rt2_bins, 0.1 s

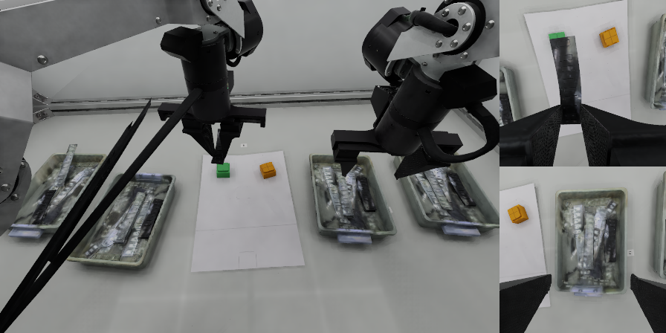R 302 -225 148, 17 -2 -99, -11 -99 0, 87. L 353 34 159, 1 0 -100, -16 -99 0, 21. Camera 35 -21 456, 69 0 -73, -3 -100 -3

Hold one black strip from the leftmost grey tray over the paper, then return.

0 128 128 128 128 128 128 1 128 128 128 128 128 128 224
